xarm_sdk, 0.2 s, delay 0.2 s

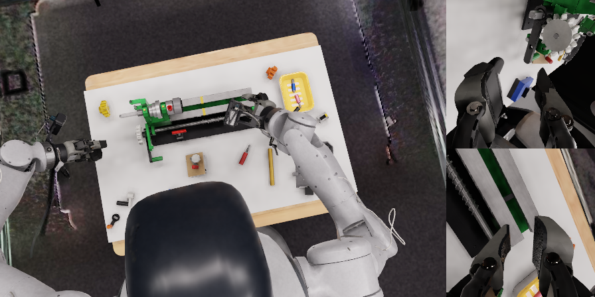R 456 -185 129, 61 37 -70, 78 -44 44, 22. L 414 264 109, 10 -76 -64, 23 -61 76, 28. Camera 155 -49 1361, 14 -3 -99, -20 -98 0
right.set_servo_cartesian([455.8, -184.5, 129.0, 147.9, -33.8, 79.9])
right.set_gripper_position(152)
left.set_servo_cartesian([413.7, 263.8, 109.1, 130.3, 6.8, 13.1])
left.set_gripper_position(197)

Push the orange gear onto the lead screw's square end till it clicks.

right.set_servo_cartesian([478.2, -232.4, 124.7, 151.3, -32.8, 72.8])
right.set_gripper_position(147)
left.set_servo_cartesian([413.5, 263.8, 109.1, 130.3, 6.8, 13.1])
left.set_gripper_position(199)
